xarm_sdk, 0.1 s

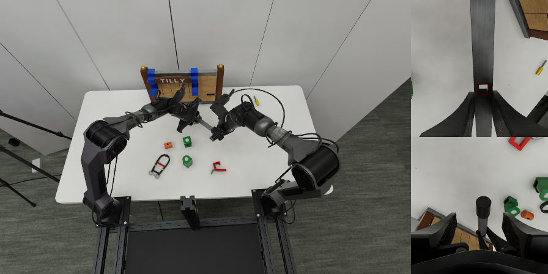R 268 -132 179, 31 21 -93, -67 74 -5, 64. L 361 -38 118, 25 -47 -84, 63 -58 51, 18. Camera -171 -48 936, 47 -2 -88, -5 -100 0
right.set_servo_cartesian([268.4, -131.9, 178.6, -176.7, 21.7, -136.3])
right.set_gripper_position(544)
left.set_servo_cartesian([361.0, -37.7, 117.5, 148.6, 8.6, 42.1])
left.set_gripper_position(152)

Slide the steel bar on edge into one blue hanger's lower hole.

right.set_gripper_position(543)
left.set_servo_cartesian([364.0, -42.9, 129.0, 146.6, 8.6, 41.9])
left.set_gripper_position(0)
